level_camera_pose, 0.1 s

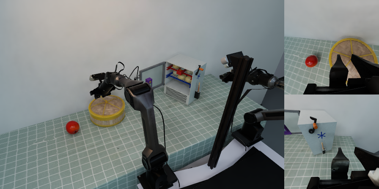R 491 597 1043, -31 44 84, 91 -13 40, 44. L -246 669 938, -46 78 42, 79 15 59, 39. Camera 841, 0 58 82, 100 0 0
R623649511469544584591487540044 L438667485454578542579515559039

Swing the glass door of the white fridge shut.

R620641516464526590591487540036 L435662485444565552579521558040
